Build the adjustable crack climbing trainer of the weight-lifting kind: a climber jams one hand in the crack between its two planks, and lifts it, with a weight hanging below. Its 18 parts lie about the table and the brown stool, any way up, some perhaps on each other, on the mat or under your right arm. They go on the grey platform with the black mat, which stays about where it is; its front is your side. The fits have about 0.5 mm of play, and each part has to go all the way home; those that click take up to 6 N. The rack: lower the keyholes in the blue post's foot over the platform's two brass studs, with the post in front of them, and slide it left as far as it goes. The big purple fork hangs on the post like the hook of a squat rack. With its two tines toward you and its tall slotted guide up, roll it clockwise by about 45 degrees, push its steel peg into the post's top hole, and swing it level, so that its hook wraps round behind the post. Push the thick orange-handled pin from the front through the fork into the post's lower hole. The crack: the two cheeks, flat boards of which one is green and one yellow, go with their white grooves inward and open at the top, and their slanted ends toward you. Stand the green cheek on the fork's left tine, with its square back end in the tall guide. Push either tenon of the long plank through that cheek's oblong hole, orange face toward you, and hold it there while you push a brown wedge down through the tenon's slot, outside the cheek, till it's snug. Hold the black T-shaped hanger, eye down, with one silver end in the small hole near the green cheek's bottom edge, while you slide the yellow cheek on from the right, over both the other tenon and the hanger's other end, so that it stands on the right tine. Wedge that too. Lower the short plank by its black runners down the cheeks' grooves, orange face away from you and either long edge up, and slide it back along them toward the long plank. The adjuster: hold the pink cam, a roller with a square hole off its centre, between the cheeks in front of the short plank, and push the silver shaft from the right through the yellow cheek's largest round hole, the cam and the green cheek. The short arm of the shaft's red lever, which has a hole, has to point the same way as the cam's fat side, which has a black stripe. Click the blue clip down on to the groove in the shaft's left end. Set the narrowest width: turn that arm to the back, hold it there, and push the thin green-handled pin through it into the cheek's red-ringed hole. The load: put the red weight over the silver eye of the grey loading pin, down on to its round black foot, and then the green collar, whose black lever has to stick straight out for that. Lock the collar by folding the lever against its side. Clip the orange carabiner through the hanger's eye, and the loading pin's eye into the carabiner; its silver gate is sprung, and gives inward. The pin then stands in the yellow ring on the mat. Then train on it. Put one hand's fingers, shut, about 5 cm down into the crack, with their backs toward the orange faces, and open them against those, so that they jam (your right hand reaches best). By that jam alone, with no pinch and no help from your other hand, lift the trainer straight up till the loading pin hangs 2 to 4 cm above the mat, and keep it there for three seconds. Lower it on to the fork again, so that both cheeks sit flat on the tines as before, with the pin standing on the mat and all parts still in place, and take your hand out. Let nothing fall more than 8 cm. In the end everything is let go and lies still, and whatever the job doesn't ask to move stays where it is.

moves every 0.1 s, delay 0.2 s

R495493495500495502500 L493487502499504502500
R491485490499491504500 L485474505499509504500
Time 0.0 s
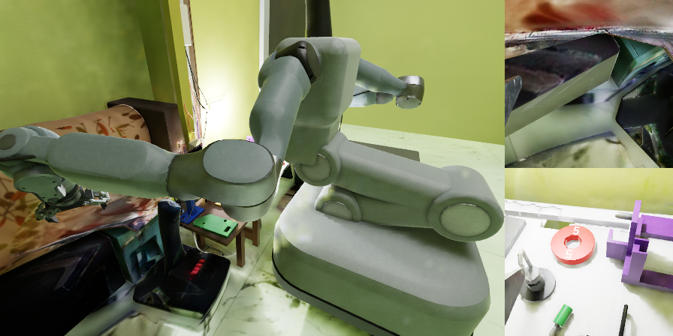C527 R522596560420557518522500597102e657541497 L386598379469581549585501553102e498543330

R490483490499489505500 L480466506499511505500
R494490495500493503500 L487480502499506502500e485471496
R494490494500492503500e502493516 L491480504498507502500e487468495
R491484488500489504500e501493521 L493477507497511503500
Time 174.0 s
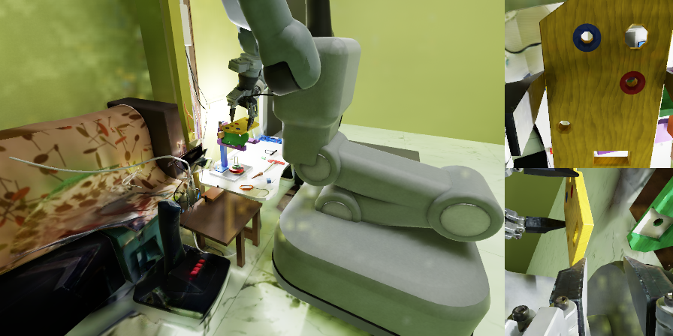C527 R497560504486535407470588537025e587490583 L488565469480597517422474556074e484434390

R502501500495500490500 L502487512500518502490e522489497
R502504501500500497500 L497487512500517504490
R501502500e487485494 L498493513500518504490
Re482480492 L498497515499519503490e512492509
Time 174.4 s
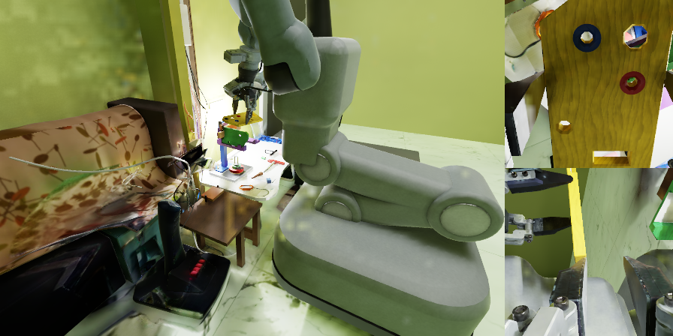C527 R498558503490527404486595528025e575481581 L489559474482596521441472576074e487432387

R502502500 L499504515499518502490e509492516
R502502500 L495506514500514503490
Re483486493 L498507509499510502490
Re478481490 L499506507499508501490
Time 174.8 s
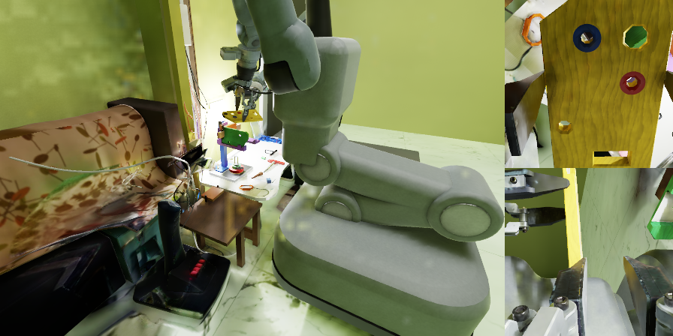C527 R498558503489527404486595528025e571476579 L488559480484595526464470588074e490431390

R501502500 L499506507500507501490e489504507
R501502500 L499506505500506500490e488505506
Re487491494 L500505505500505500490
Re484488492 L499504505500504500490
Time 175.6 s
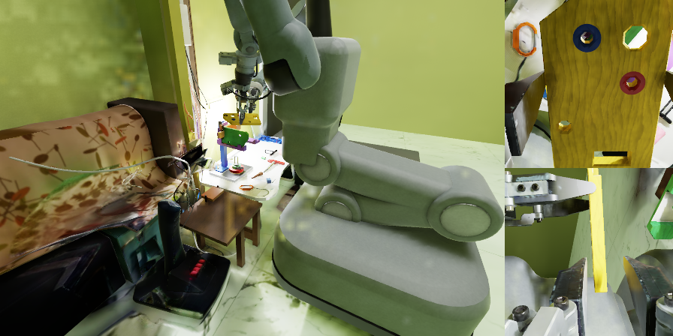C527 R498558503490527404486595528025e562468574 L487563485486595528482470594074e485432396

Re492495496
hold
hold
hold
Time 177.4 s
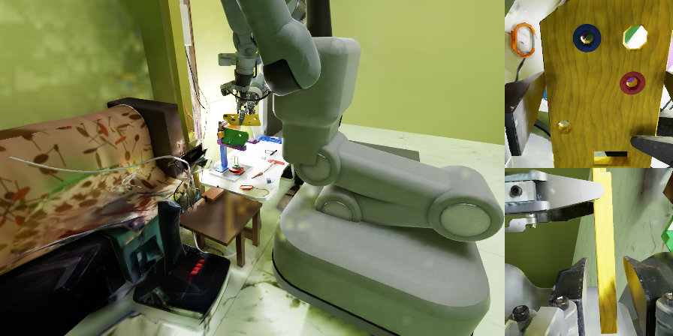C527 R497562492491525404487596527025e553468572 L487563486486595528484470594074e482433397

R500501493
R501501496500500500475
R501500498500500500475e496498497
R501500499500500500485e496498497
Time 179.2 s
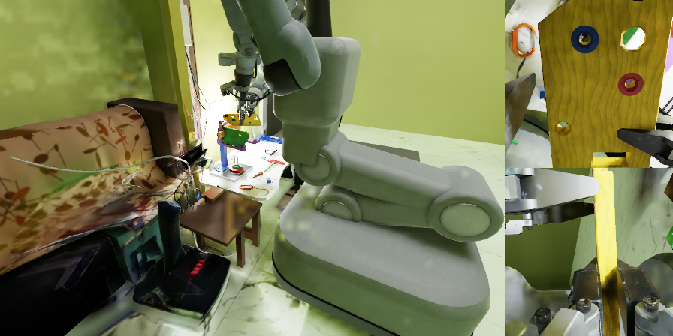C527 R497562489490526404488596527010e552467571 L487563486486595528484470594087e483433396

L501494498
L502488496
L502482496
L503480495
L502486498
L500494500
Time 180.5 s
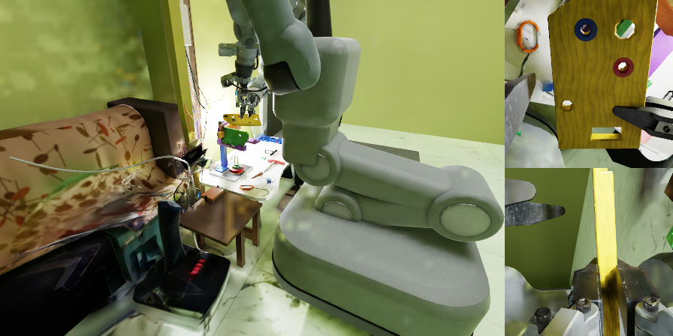C527 R499563490492526404486595527010e552467571 L489556484488595528483470594087e486433389

R508509523504491507491e506508507 L511498509504492490500
R514512527506488509491e509510508 L515498511505490487500
R505507520504493507491 L509498509504494491500
R505506519504492507491 L509498508503493491500
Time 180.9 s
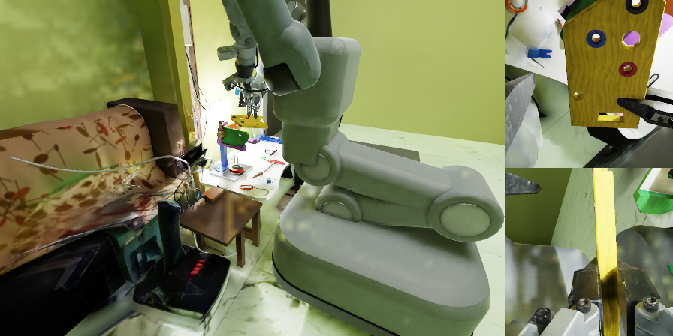C527 R505567500505532406471591530010e552469572 L494556487499594533467468589087e481436387

R512509524505487510491 L513497511504490487500
R512511528506486511491e505505504 L513496512504489484500
R512510527507486511491e507504504 L512495511504488484500
R510506525506486511491 L510494512503488484500
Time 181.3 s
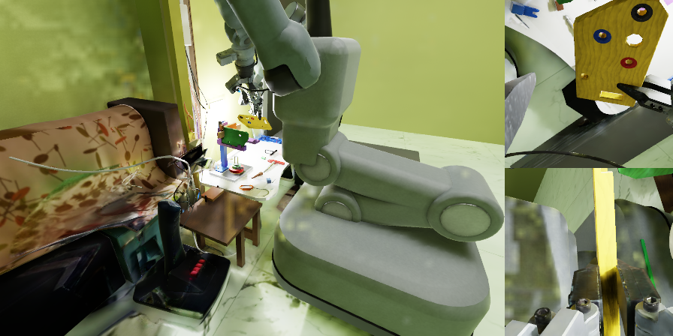C527 R510571509516540410456584530010e553470573 L499554491510592539451471582087e476440385

R510504524506485511491 L510495511502488485500
R510504523507485511491 L508495511502487484500e481519494
R510502522507486511491 L508495510502488484500e481520492
R510500520506485511491 L507495510502488484500
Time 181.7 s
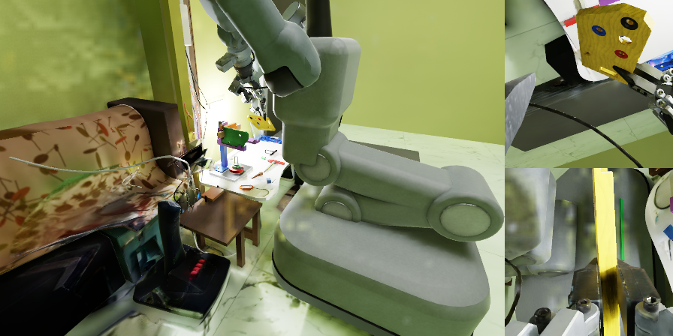C527 R515575520528552419437573526010e555470574 L504552496524586546432481571087e470445382

R511499518506485511491 L506495509501489484500
R511497517506485511491 L505496508500489484515
R511496517506485511491 L504496509500488484515
R511496516506486511491e510478488 L504496508500488484511
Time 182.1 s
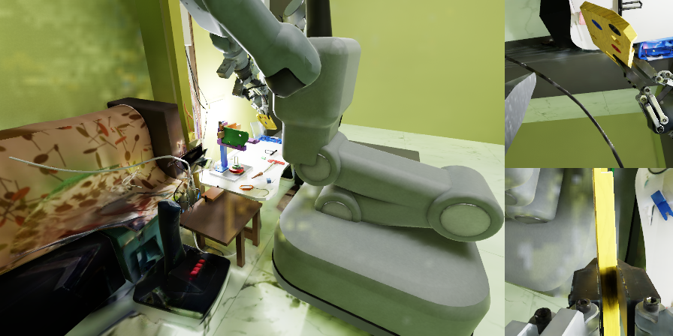C527 R520575529535564432422560516010e558465572 L507549500535578552418497558089e464452379

R511495515506486511491e510476485 L503497506499489484500e487520492
R512494516507485510491 L503498505499489483500e486522492
R511493514507485510491 L503497505499489483500
R511492513506485511491 L502498504498489483500
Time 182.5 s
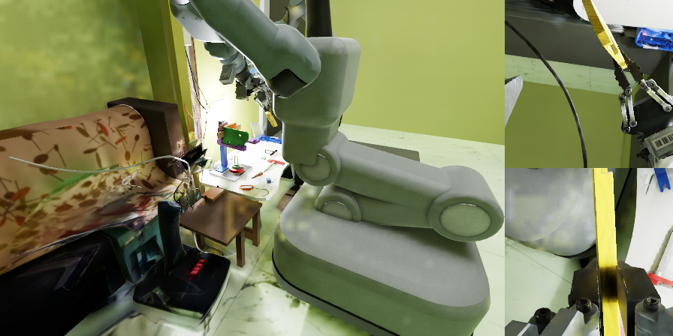C527 R524574536537576446411546503010e563457567 L509547503543569559412518543101e460458377

R511493512506486511491e519478483 L502500503498490483500
R506496506503492506491e504479482 L501501501499494490500
R507495506503492504491 L500501500499495492500
R507496508504491506491 L501500501498494490500
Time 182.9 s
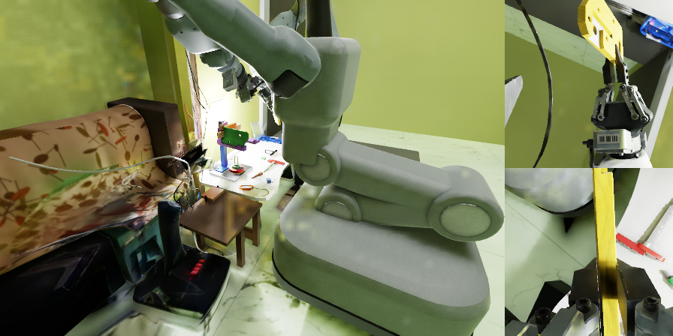C527 R528571542535585461406533488010e571450563 L510546505549559564413538530101e457464375

R506495506504492507491 L501502500498494489500
R504498502502495504491e505488487 L501501500499496494500e495512495
R503498502501495503491e500488487 L501501500499497495500e496512495
R504498504502495503491 L502500500499497494500
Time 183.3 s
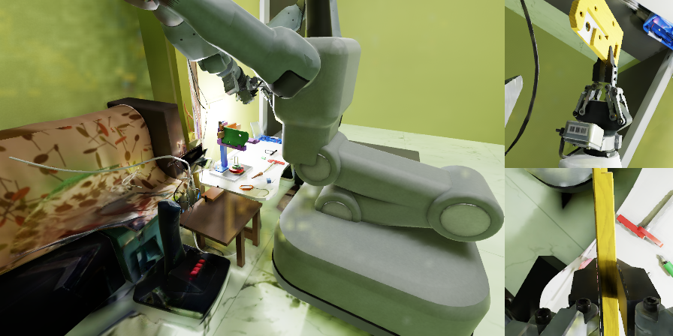C527 R530570545532590470406527479010e576446559 L509546505550554567416550523101e455468373

R504498504502495504491 L501501500499497493500
R504498503502495504491 L501501500499497494500
R503497503502495504491 L501501499499497494500
R502498502501496503491 L500501500499497494500
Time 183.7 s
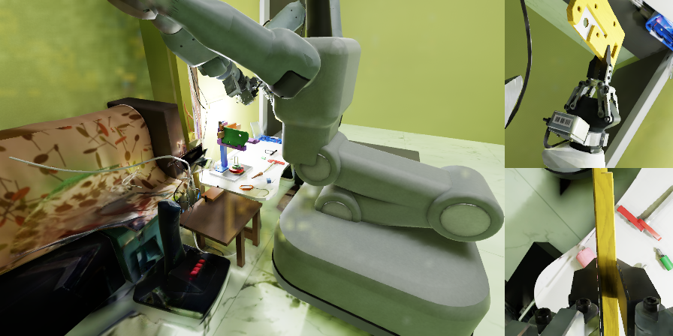C527 R532569547530592475407523473010e578443556 L510546505552551569420556519101e454471371

L501501499499498496500
hold
hold
hold
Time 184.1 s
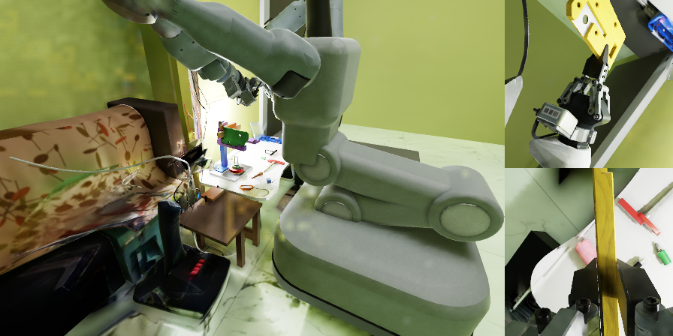C527 R532568549528593478407521469010e582443555 L510546505553548570423561516101e454473370

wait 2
R503497505503493505491 L500501500499496493500
R506495510506487509491 L499501501498492486500
R507493508506485511491 L499504500497491483500
R507493507505485511491 L499504499497491482500
R506493507506485511491e551521502 L499504498497491482500e496524489
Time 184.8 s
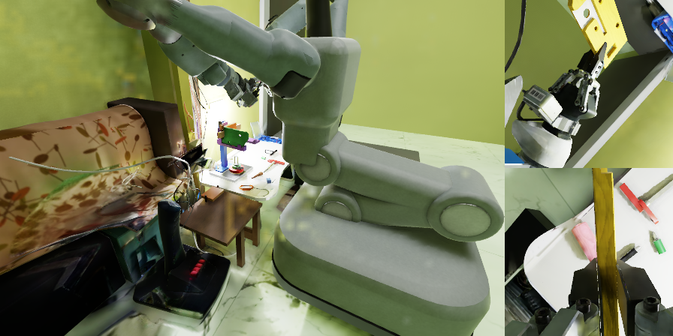C527 R534567552522597486410515459010e591444555 L509546505553543573430571509101e453476369

R505494506506486510491e551527502 L498504498498491482500e497525488
R503496504506485511491 L498505498498491482500
R502497505506485511491 L498506498497491482500
R500500503506485511491 L497507497497491482500
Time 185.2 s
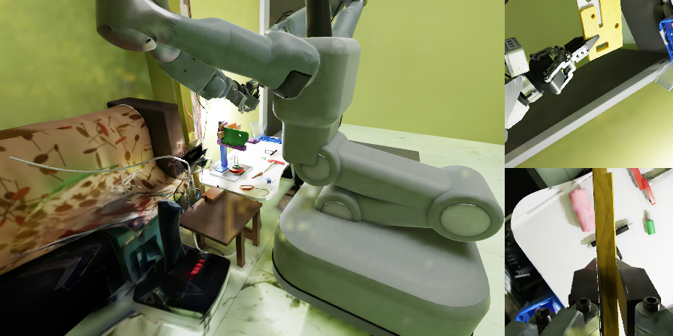C527 R536565556509600499420506441010e610452554 L508547505552531579451587498101e452485365

R499502503506485511491 L497508497498491483500
R497505501505485511491 L496510497498491483500e501524489
R496507501505485510491 L496511496498490482500e502525489
R494509499506485510491 L495511496498489482500
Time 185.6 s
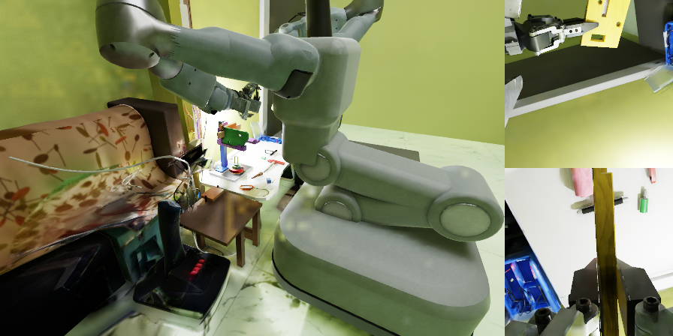C527 R535565559492599509434502425010e627463552 L506550504548522585474596490101e452492361

R497509500506486510491e517486468 L497513495498490482500
R489510489500493502491e485482501 L497513495499491485500
R481511480495500493491 L497514495498492487500
R473509482496500491491 L497511496498493489500
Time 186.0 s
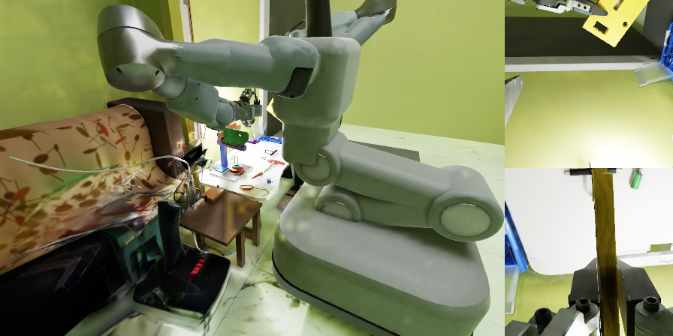C527 R532568559476596513451500413010e633464546 L504554503539513591501599486101e453500358

R471508483496500491491e433478532 L497512495499493489500
R470509482495500491491e427472521 L497513495499492488500e503518494
R473509484496500492491 L497514495499492489500e503518494
R472509484496501492491 L498513495499492490500
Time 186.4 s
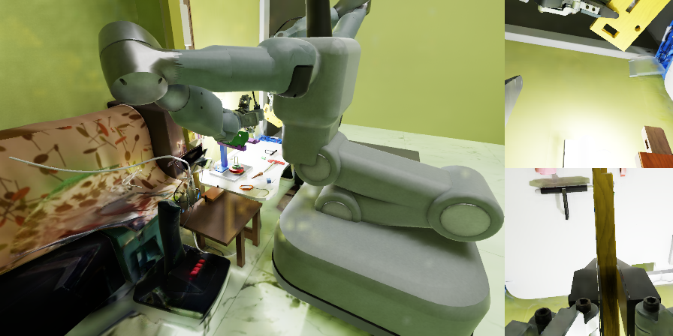C527 R522572550488599506450499413010e611456558 L502559501530509595518597485101e453505357

R471509482496501491491 L499515495499491489500
R471509484496500491491 L500515496499491489500
R471509484496500492491 L502516497499492490500
R470509483496501492491 L502515497499492490500
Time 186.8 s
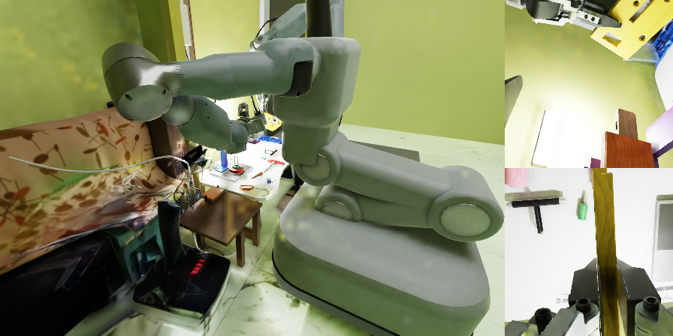C527 R512576542501600499449499414010e583448560 L501565499519506598534593488101e453512356

R472508484496501492491e448507499 L503515497499492491500
R481505492498500495491e471511505 L503510499500495494500
R484505493498500497491 L504507500500496495500
R485504491497500496491 L501506500500495496500e501514502
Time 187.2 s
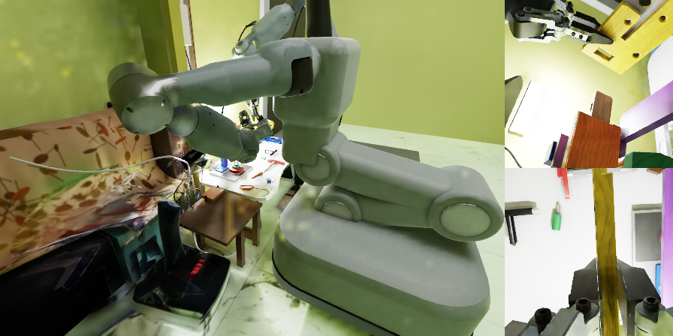C527 R502579535512599493448500415010e560447558 L501570498508506600547588491101e452518359

R486504492498500496491 L503506499500496496500e502514501
R487503495499501497491e484511504 L502504499500497496500
R490503495e489513508 L502503500500497497500
R491503495498500499491 L502502501500498498500
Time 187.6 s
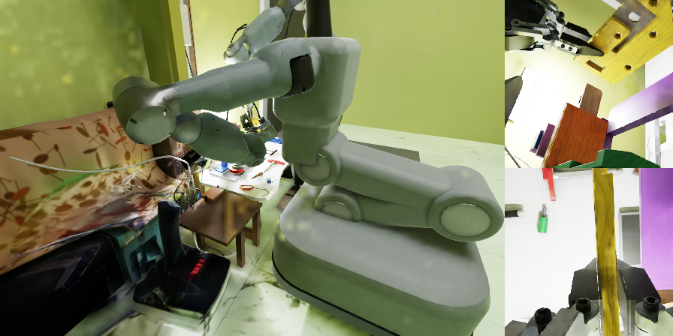C527 R498581532518598490448500415010e552449558 L501573498502506600553585494101e452523360

R493502495 L503501500500498498500
R493502497499500498491 L501501500
R494501496e494512508 L502501500501499498500
R494501497500500499491e496516512 L501501501501498498500
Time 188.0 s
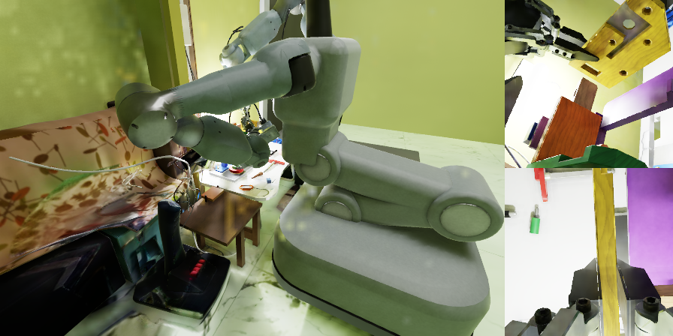C527 R495582530520597488447500415010e548453560 L502574497499506600555583496101e452526361

R494501495 L501502501
R496501497
R498500499
hold
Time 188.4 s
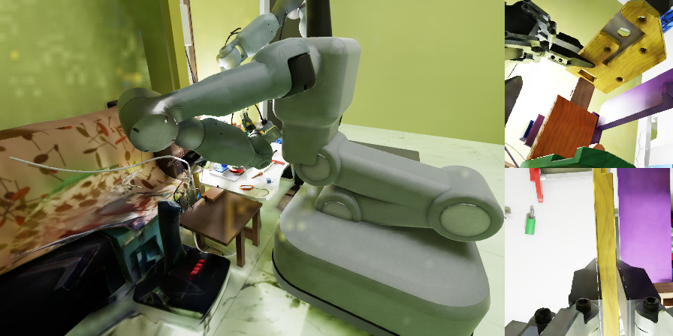C527 R493582529521597487447500415010e546457562 L502575497497506600557582497101e452528362

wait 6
R499501498499500500491
R498501495498500501491
R498500495
R498499496e504512511
R498500496e504515513
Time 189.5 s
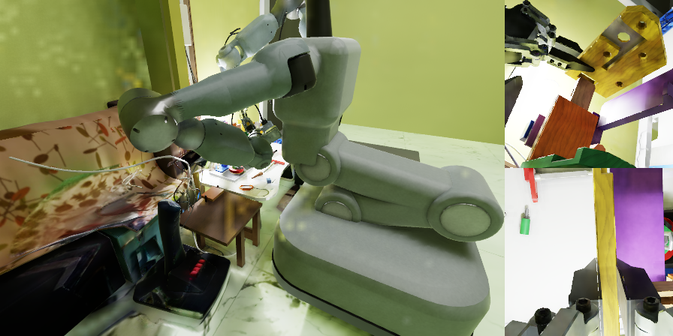C527 R492582528520597486447499415010e546457562 L502575498497505600557582497101e452528362

R498500494
R497499495
R499499498
R500500499e501505504
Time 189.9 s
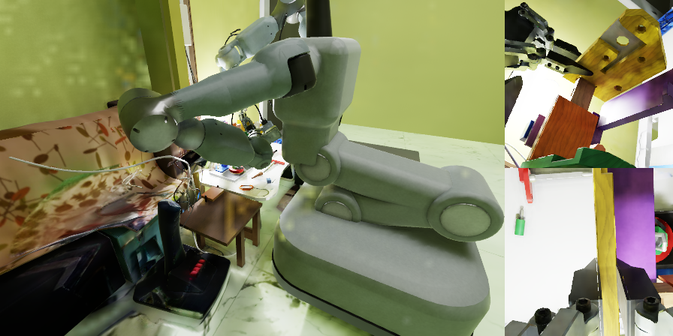C527 R491582526520597485447498415010e547461565 L502575498497505600557582497101e452528362

Re502505504
hold
hold
hold
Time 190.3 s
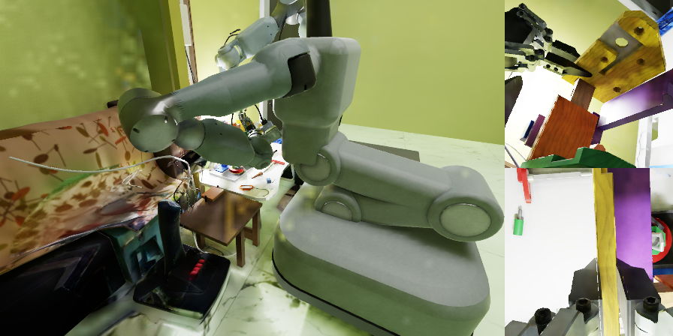C527 R491582526520597486447498415010e546462566 L502575498497505600557582497101e452528362

R499499499
R498498498501500500491
R497499497
R497499496e499509505
R497499496e500512508
R497500495
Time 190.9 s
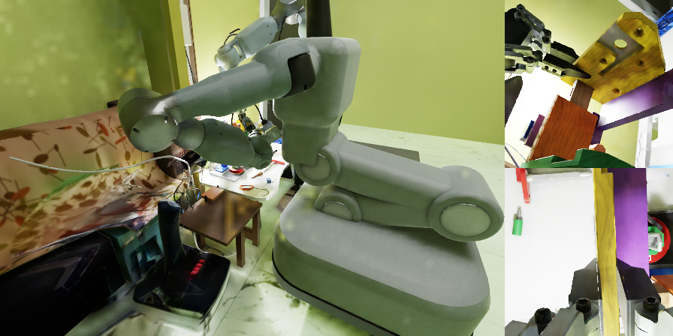C527 R491582525520597487447499415010e546462566 L502575498497505600557582497101e452528362

R497500497
hold
hold
hold
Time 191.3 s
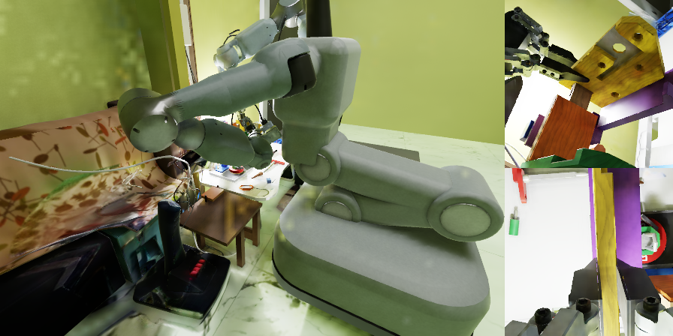C527 R490582524520597486447499415010e546465567 L502575498497505600557582497101e452528362

hold
hold
hold
R500500500500500500514
R500500500500500500514
R500500500500500500512
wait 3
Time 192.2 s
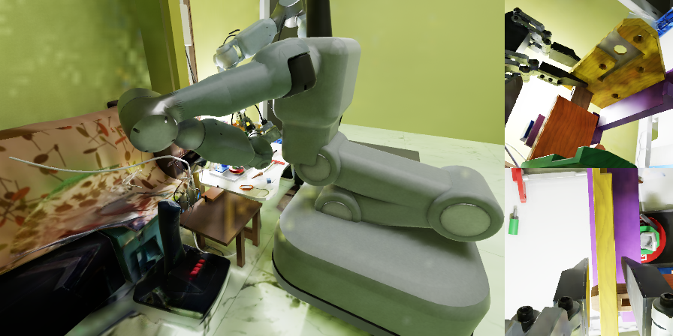C527 R490582524520597486447499415022e545464567 L502575498497505600557582497101e452528362

hold
R499494501
R498488502
R496483503
R495481503
R494480504e506498501
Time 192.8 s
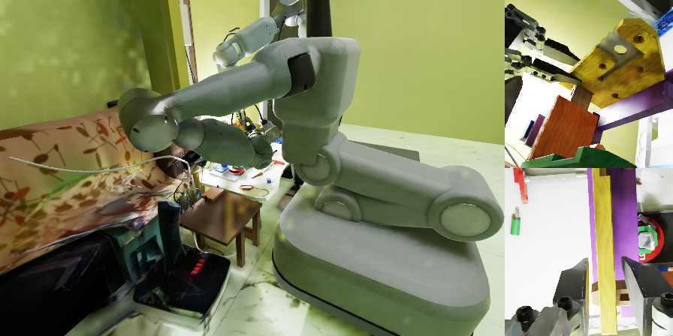C527 R490579524521597486447499415023e546463567 L502575498497505600557582497101e452528362

R494479505e506498501
R505493513501500502500
R515507524502500503500
R524514526502500503500
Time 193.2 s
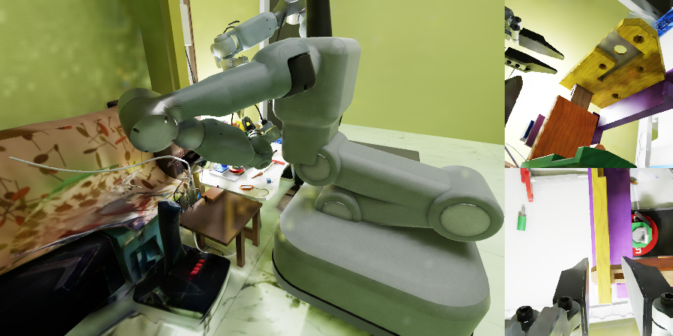C527 R488571526520597487448499415023e549462567 L502575498497505600557582497101e452528362

R518510517
R516512515501499502500
R517518520502499502500
R522523521501500502500
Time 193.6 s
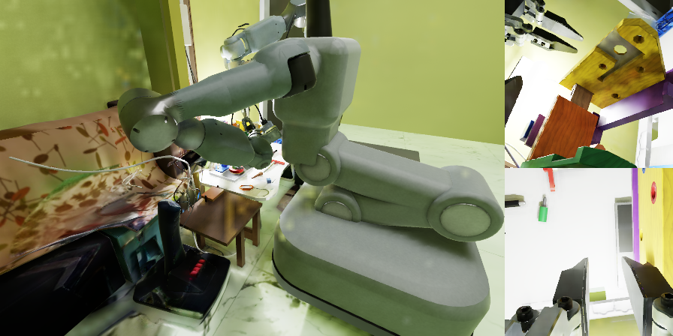C527 R494576535516598490448500415023e559465572 L502575498497505600557582497101e452528362

R517517513
R516517513501500501500
R516521518502499502500
R521526519501500502500
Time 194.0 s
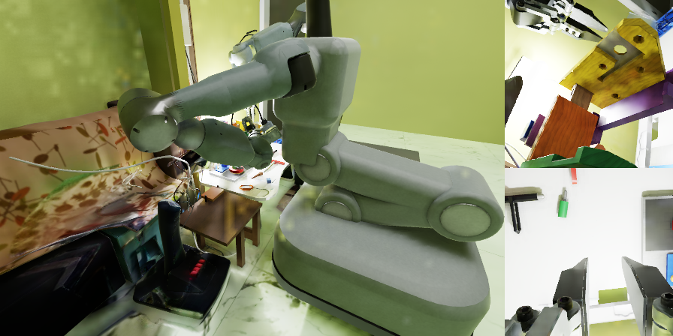C527 R500583543512599493448500414023e568471577 L502575498497505600557582497101e452528362

R516518512
R515519511500500501500
R515523516502499502500
R521528518501500501500
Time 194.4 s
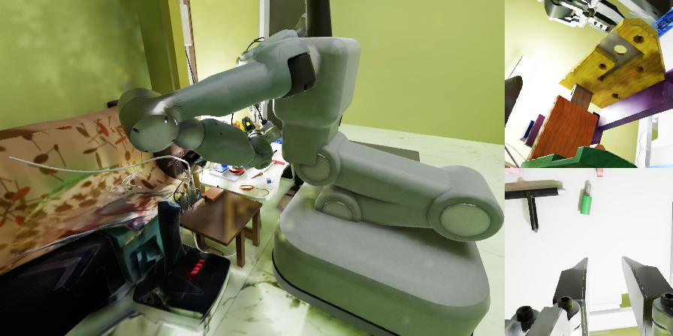C527 R506591550509599495449500414023e576478580 L502575498497505600557582497101e452528362

R515519511
R514520510500500501500
R513525515502499502500
R518529514501500501500
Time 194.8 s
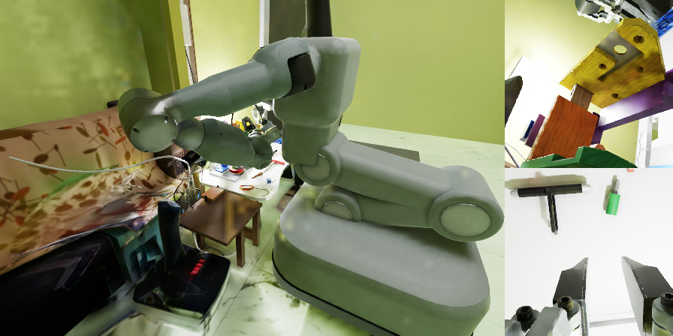C527 R511599557507600497449501414023e583485582 L502575498497505600557582497101e452528362

R514521509
R511518507500500501500
R508517509e505501499
R510517507e502498499
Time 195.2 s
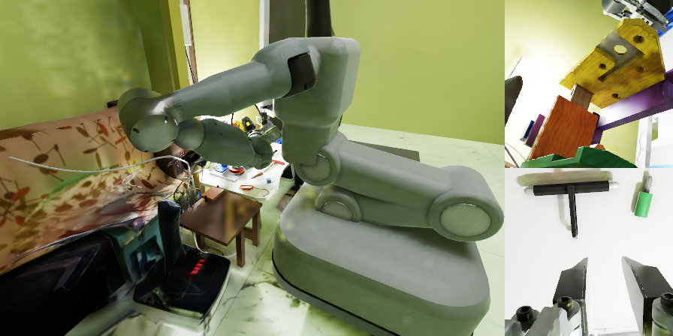C527 R516608563504600500450502413023e589491583 L502575498497505600557582497101e452528362

R507513508501500500500
R505510506
R506509503
R505507503500501501500
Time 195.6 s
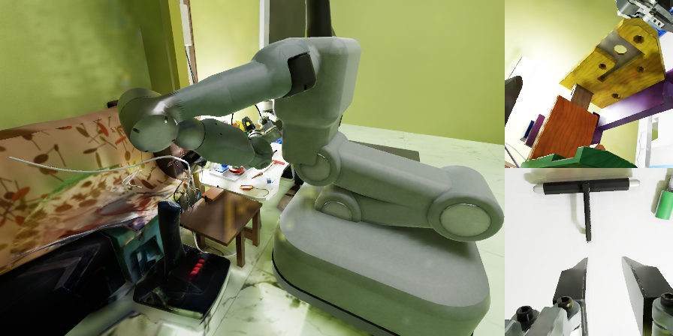C527 R518615566503600500451502413023e590491582 L502575498497505600557582497101e452528362

R504506503e498492499
R504506502e493489499
R504505505
R504506504
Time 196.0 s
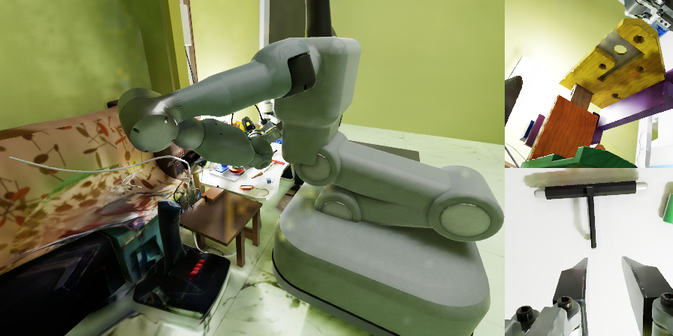C527 R519617566502600500450501414023e591491582 L502575498497505600557582497101e452528362

R502504502
R502502501e496494499
Re496493499
hold
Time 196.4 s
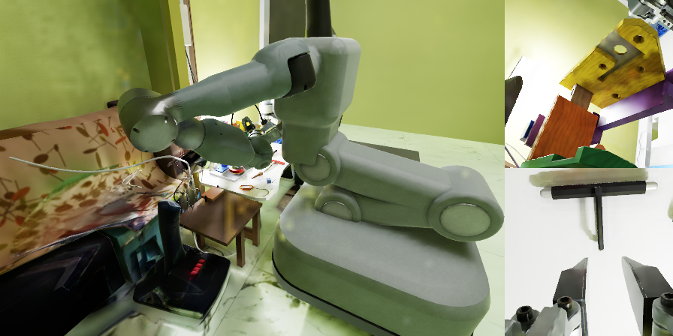C527 R520618567502600500450501414023e589490582 L502575498497505600557582497101e452528362

hold
hold
hold
R501515500501499501500 L500493490500503507460
R501530500 L500486481500506514460
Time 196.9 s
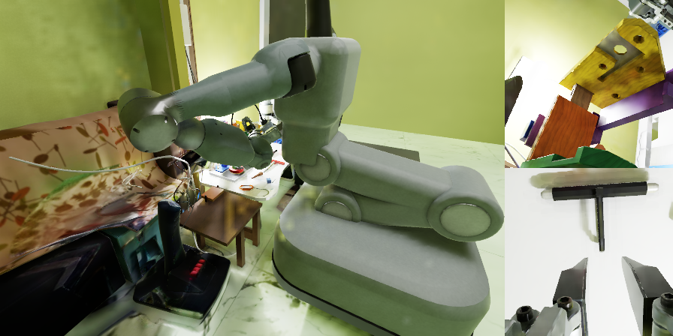C527 R520618568502600500450501414023e588489582 L502575498497505600557582497101e452527361

R504526497 L498488485500504510460
R502518500e481498501 L498487487500504511460
R500517500e480498501 L500484484500506515460
R503516501 L497483487501506517470
